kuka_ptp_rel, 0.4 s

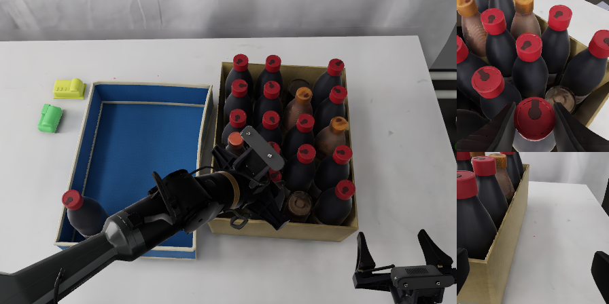R joints 4 2 1 -5 19 4, 180 -294 166, 97 2 -26, 2 -100 2, 100. L joints -52 94 -73 -4 27 3, 275 -84 226, 43 -59 -69, -81 -59 0, 31. Camera -3 0 865, 46 -2 -89, -2 -100 1

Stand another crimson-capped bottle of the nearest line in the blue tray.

L: PTP_REL {A1 -0.59, A2 -3.44, A3 -10.38, A4 6.96, A5 13.11, A6 -9.50}
L: GRIP(0.0)
